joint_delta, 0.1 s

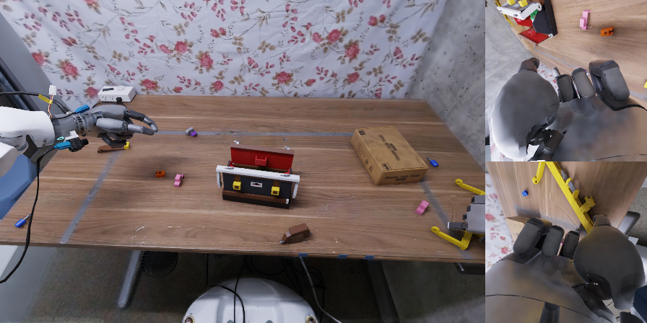R joints -102 -66 38 -89 -105 48 -32, 344 -557 29, 29 -40 -87, -69 -72 10, 38, tips -43 -137 237, -41 -185 237, -13 -138 139, 5 -143 129, 24 -149 124. L joints 53 57 3 -91 -23 5 -41, 543 272 198, -15 -89 -44, 85 11 -51, 34, tips -57 146 225, -56 188 225, -25 148 130, -6 153 123, 13 163 111. Camera 39 18 617, 69 2 -73, 1 -100 -1

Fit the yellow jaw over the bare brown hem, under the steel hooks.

R512493484511499492499490t501498500i500500500r500500500 L500500500500500500500503t500500500i500499500
